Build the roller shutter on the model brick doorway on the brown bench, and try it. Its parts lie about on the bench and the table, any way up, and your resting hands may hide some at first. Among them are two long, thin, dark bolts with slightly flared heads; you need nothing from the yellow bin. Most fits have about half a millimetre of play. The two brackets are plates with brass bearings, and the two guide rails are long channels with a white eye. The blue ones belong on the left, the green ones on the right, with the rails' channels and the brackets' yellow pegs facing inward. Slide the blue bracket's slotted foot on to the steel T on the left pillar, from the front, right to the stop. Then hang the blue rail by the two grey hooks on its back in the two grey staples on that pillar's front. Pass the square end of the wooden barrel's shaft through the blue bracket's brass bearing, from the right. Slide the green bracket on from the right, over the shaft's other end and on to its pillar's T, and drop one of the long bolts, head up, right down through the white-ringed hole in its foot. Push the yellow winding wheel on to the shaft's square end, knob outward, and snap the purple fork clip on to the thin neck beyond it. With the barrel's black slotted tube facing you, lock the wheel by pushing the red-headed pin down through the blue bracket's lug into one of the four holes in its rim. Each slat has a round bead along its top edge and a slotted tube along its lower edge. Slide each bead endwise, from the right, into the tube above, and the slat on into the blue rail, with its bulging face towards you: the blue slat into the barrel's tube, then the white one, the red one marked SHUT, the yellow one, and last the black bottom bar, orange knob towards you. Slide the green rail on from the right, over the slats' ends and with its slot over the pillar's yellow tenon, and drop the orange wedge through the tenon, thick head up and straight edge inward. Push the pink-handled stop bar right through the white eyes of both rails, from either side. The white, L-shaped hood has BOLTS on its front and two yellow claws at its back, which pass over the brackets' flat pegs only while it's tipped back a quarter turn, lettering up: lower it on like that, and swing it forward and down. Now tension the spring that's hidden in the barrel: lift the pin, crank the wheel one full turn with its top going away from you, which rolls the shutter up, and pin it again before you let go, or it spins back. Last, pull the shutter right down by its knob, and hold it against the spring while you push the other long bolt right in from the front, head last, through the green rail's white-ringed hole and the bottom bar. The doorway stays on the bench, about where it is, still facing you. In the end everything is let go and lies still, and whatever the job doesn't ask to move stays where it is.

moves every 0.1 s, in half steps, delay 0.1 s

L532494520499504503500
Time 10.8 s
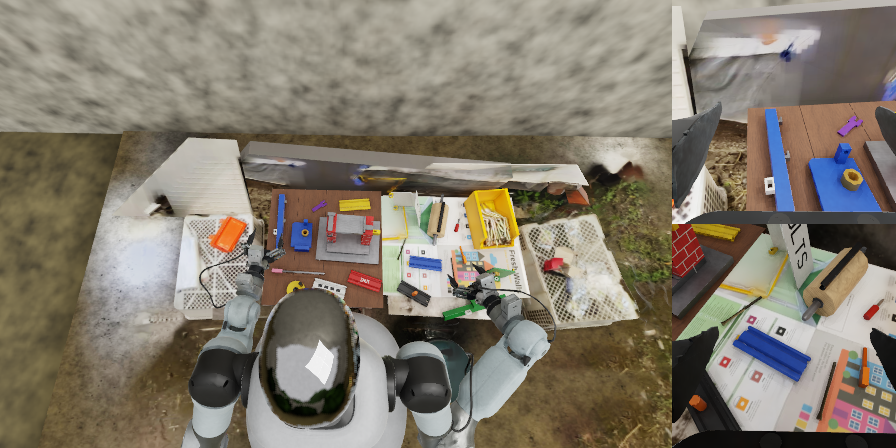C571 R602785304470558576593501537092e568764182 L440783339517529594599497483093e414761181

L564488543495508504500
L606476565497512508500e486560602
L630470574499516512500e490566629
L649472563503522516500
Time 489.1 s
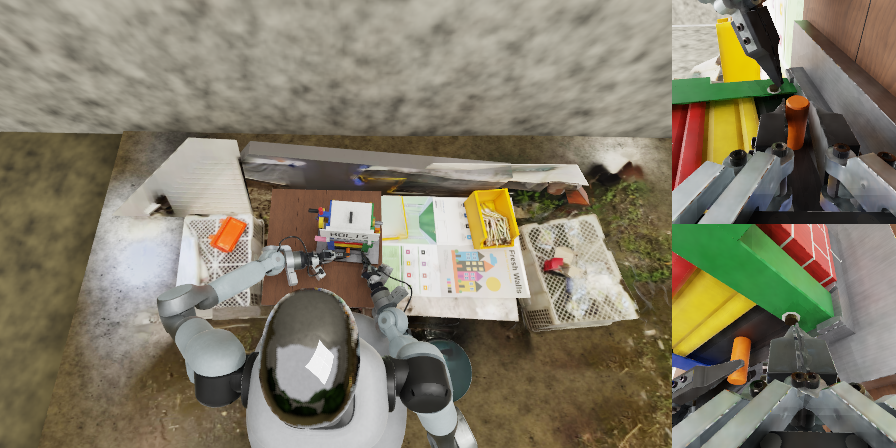C571 R524825328471537588571571493000e574762182 L513823325595525517475597498014e385754267

R497498484500500500530 L499498498499500503517
R497498495500500500530 L499500498500500500517
R497498499500498500525 L500500500500500500514
R497498499500498500510 L500498500500500500506
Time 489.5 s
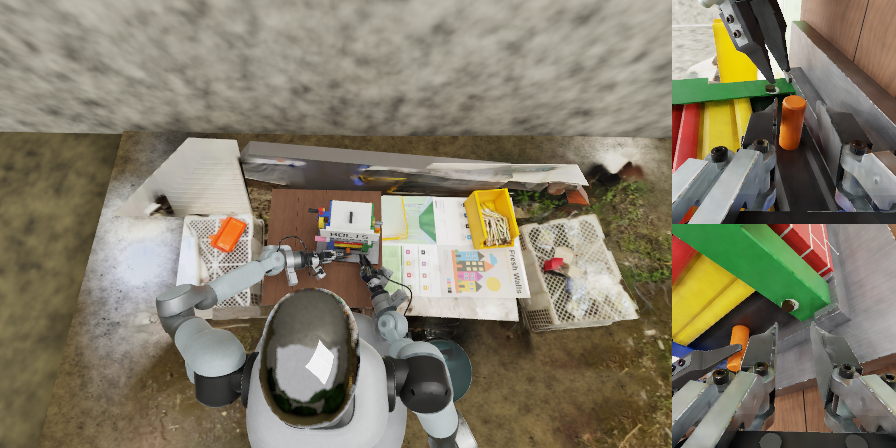C571 R524825326471537588571570493024e574761181 L512823325595527517473596498026e384754267

hold
hold
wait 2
R502498495 L496496497
R504496489 L490496498
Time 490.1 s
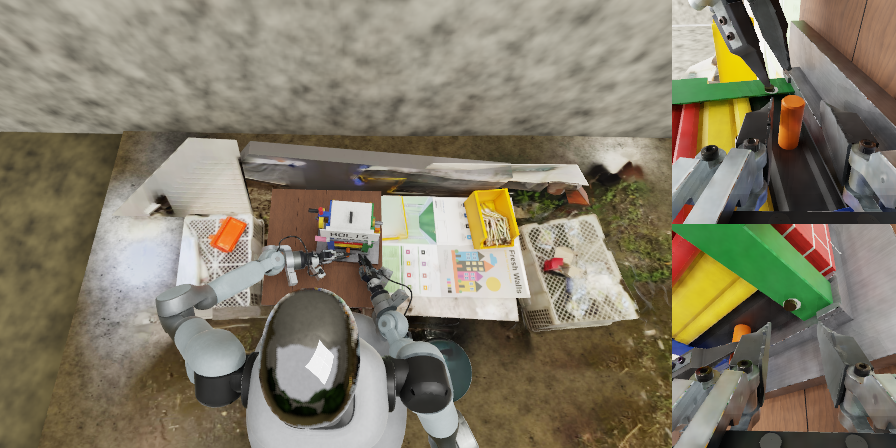C571 R524825325471537588571570494030e574761181 L512823325595527517473596498029e384754267

R508492479 L479494497
R513488472 L471490494
R526472433 L430480487
R538458396 L391468480
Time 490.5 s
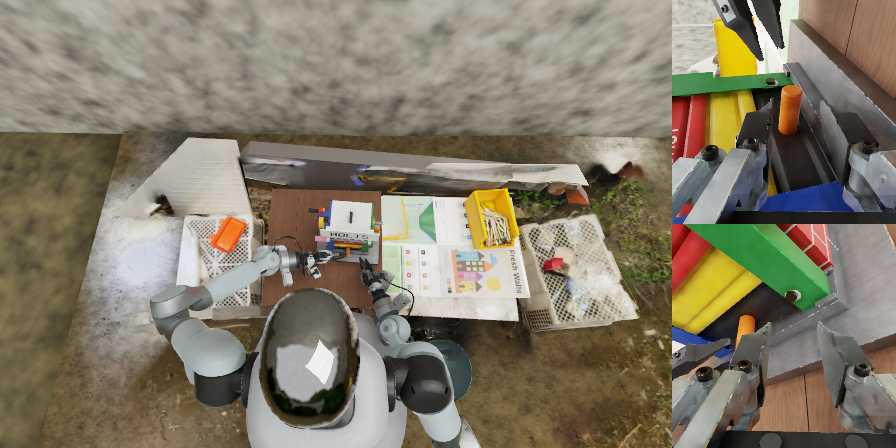C571 R525823320470537588571571494030e576757177 L506821324595527517473596498029e380751265

R525474426e508436441 L422482490
R510490478e492480477 L482494495
R504494505 L512494492
L503498496
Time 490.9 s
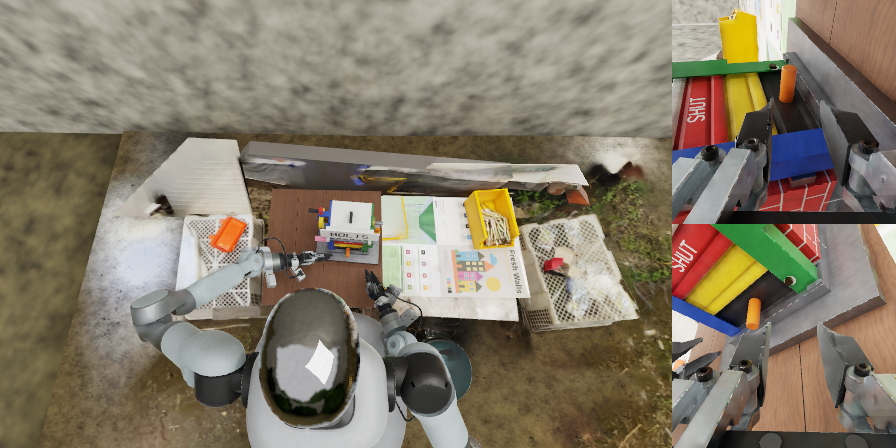C571 R529818309470537588571571494030e578747168 L494818323595527517473596498029e373744261

hold
hold
hold
hold
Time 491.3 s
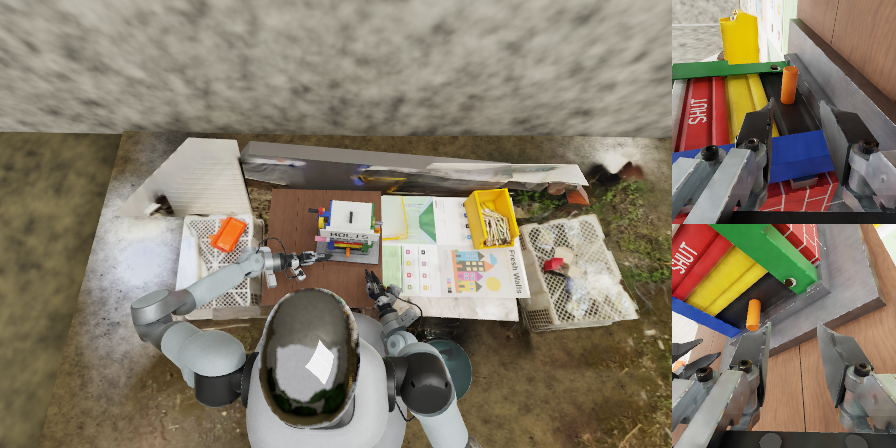C571 R529818309471537588571571494030e578747168 L495818323595527517473596498029e373744261

hold
hold
hold
hold
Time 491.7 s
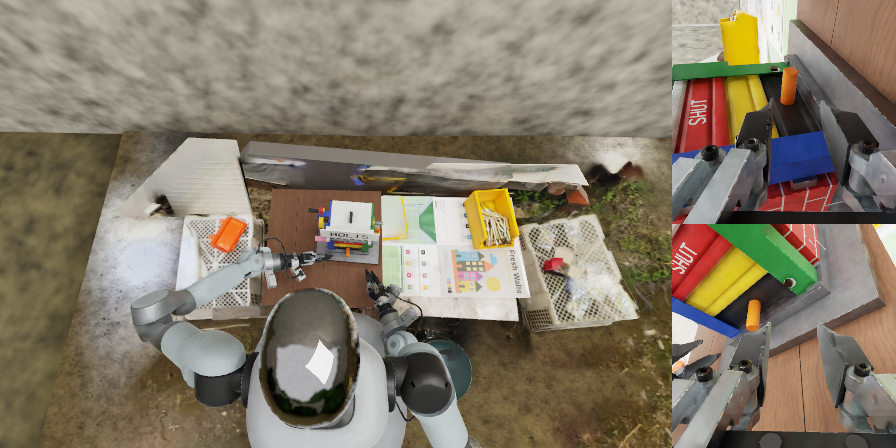C571 R529818309471537588571571494030e578747167 L495818323595527517473596498029e373744261

hold
hold
hold
hold
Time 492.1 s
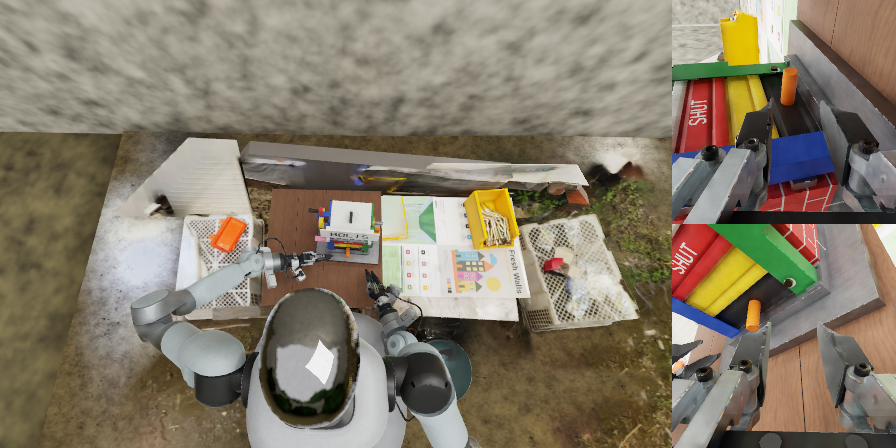C571 R529818309471537588571571494030e578747167 L495818322595527517473596498029e373744261

done
